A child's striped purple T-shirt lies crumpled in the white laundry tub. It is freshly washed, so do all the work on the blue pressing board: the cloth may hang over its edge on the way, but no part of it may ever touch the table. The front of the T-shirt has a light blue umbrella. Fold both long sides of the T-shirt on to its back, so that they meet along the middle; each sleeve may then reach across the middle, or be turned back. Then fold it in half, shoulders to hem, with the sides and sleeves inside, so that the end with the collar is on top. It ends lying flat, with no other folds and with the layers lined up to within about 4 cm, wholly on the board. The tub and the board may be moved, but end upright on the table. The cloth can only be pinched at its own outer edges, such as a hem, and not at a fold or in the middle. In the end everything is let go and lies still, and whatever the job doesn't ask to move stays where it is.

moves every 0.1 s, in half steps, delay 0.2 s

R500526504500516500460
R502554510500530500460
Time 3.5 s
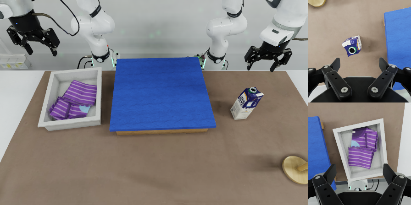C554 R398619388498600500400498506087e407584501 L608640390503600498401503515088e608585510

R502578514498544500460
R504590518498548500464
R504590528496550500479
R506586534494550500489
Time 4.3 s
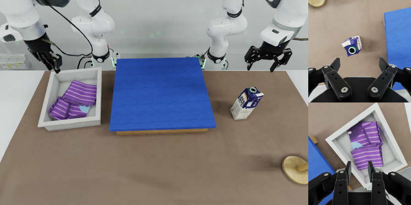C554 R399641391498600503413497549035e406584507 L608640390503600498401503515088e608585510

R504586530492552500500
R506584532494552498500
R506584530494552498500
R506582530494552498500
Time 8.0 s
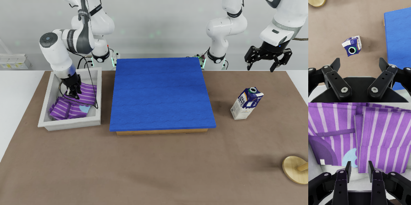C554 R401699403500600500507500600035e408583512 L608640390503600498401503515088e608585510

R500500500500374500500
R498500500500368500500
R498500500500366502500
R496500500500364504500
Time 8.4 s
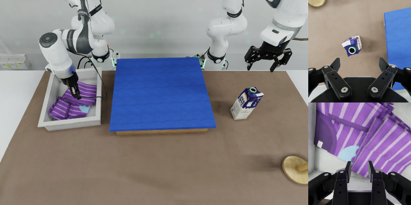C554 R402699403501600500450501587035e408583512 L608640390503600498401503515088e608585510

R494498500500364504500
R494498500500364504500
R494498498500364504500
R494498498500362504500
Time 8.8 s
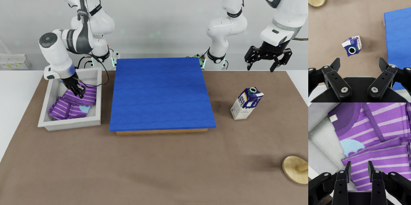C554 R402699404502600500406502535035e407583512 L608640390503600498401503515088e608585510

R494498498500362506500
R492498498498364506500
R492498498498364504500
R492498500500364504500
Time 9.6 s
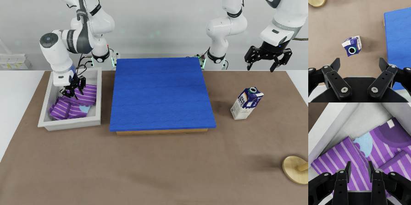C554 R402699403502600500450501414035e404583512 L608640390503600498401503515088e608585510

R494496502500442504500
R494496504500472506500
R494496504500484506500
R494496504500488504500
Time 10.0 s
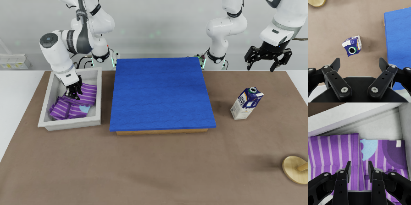C554 R402699403502600500485501401035e403584512 L608640390503600498401503515088e608585510

R494496504500490504500
R494496504500494502500
R496494504
R498494504
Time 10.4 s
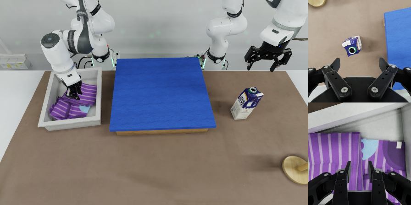C554 R401699403500600500489500401035e403584512 L608640390503600498401503515088e608585510

R500494504
R502494504
R502494504
R502494504
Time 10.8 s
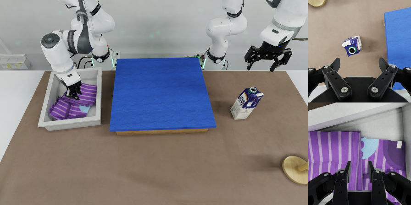C554 R401699403500600500489500401035e402584512 L608640390503600498401503515088e608585510

R500496506
R500498506
R500500506
R500502506
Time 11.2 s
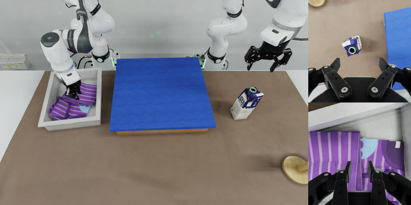C554 R401698402500600500489500401035e402584512 L608640390503600498401503515088e608585510

R500502506
R500502504
hold
hold
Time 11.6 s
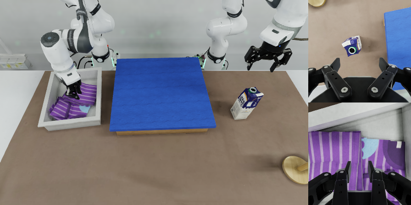C554 R401699403500600500489500401035e402584513 L608640390503600498401503515088e608585510

R500522500
R500546500
R500562498
R500568490
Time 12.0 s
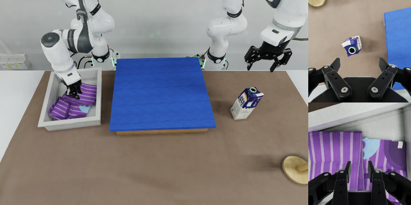C554 R401700404500600501489501401035e402584512 L608640390503600498401503515088e608585510

R498566484
R498562480
R498554476
R500548476
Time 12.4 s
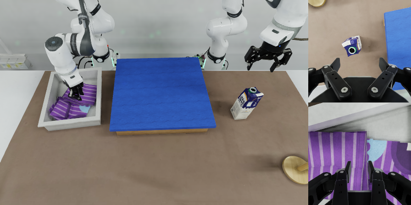C554 R401707406500600501489501401035e402584511 L608640390503600498401503515088e608585510

R500544476
R502536478
R502536478
R502536480
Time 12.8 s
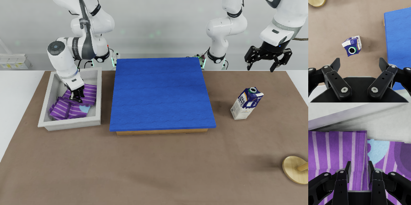C554 R401711406499600501489501401035e403584508 L608640390503600498401503515088e608585510

R502538480
R502534480
R504528478
R504524478
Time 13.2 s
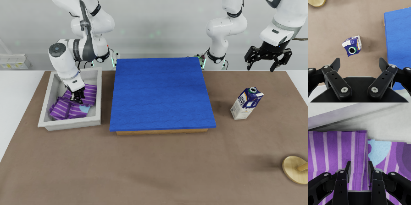C554 R401713406499600501489501401035e404584506 L608640390503600498401503515088e608585510

R504522478
R504520478
R504520478
R502520482
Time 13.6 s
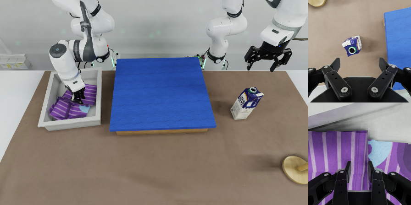C554 R401714405499600500489500401035e404584505 L608640390503600498401503515088e608585510

R500514486
R498506488
R498504490
R498504492
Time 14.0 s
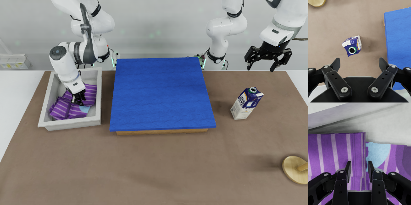C554 R401716404500600500489500401035e404584503 L608640390503600498401503515088e608585510

R498504494
R498504496
R498504498
R498504498
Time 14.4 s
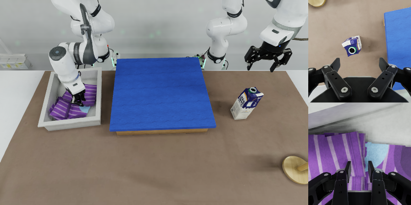C554 R401716403500600500489500401035e405584502 L608640390503600498401503515088e608585510

R498504498
hold
hold
hold
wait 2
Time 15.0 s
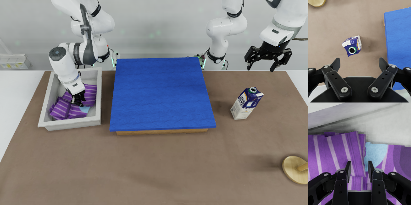C554 R401716403500600500489500401035e405584502 L608640390503600498401503515088e608585510

hold
R498504502
R498506502
R498510502
R498514502
R498518502
R500518502500498500464
R500516502500500502464
R498516504500500502464
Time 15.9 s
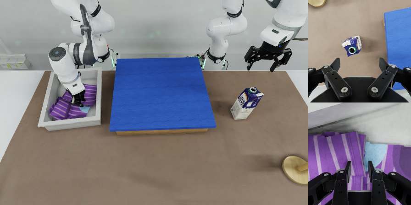C554 R401716403500600500489500401035e405584502 L608640390503600498401503515088e608585510

R500500500500500500480
R500500500500500500487
R500500500500500500487
R500500500500500500487
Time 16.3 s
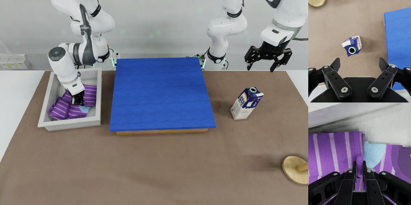C554 R401715402500600500490500401013e405584501 L608640390503600498401503515088e608585510

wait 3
R502476502
R506452504
R510424504
R516396510
R524364514
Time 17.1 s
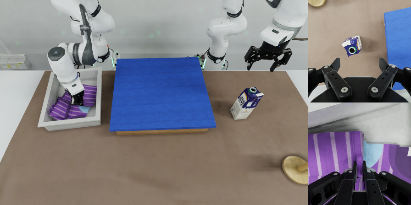C554 R401714400500600500490500401012e405584503 L608640390503600498401503515088e608585510

R528342520
R530328526
R530324528
R528324530498504504490
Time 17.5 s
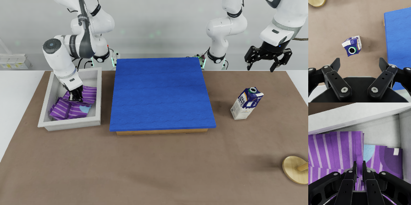C554 R406697399502600501491501400012e403584509 L608640390503600498401503515088e608585510

R526328530500504506490
R522330528500504506490
R520334528500506508490
R518334528500506508490
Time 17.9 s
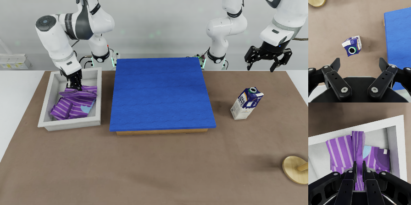C554 R411674399503600501492501400012e402584517 L608640390503600498401503515088e608585510

R518334528500506506490
R508376528500506506490
R500420528498506506490
R492456530500508504490
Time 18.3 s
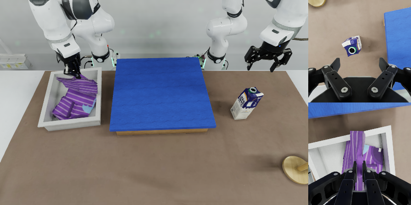C554 R416653399502600501493501400012e402584519 L608640390503600498401503515088e608585510

R488476532500508504490
R488478532500508504490
R488478532500508504490
R488478530500506504490
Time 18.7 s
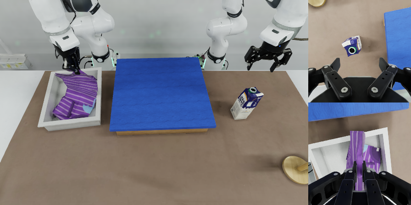C554 R416651399502600500492501400012e402584519 L608640390503600498401503515088e608585510

R488480524
R490486516
R492496508
R496506502
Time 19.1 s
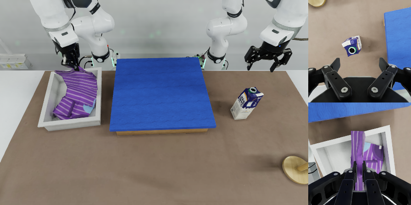C554 R415647403501600500489501401012e401584521 L608640390503600498401503515088e608585510

R498510500
R498510498
R498506496
R498502494
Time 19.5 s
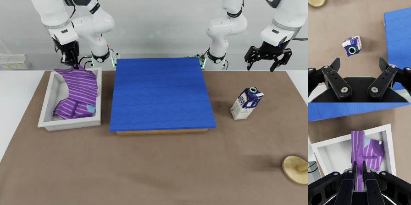C554 R415647404500600501489501401012e401584522 L608640390503600498401503515088e608585510

R500500492
R500500492
R502500492
R502500494
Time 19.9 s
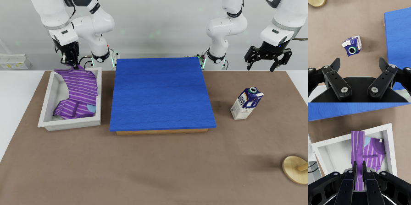C554 R415648404500600501489501401012e401584523 L608640390503600498401503515088e608585510

R500500494
R500502496
hold
hold
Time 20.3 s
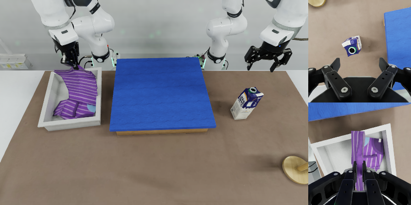C554 R415648403500600500489500401012e401584522 L608640390503600498401503515088e608585510

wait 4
R502458504500498500490
R506416510500496500490
R508376516500494500490
R508350524502492500490
R510342526502492500490
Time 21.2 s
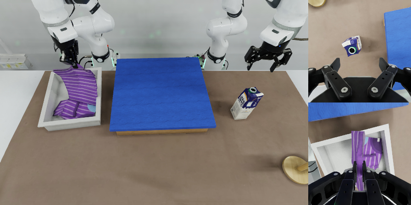C554 R415641403500600499490499401012e401584522 L608640390503600498401503515088e608585510

R512344526504492500490
R516350526504490500490
R520356524504490498490
R536370532506490498490
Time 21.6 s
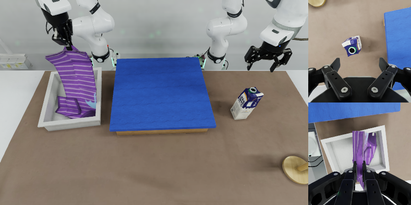C554 R416618407499600498493498400012e402584522 L608640390503600498401503515088e608585510

R552382544506490498490
R572396562506490498490
R584406576506492496490
R584420580504494496490
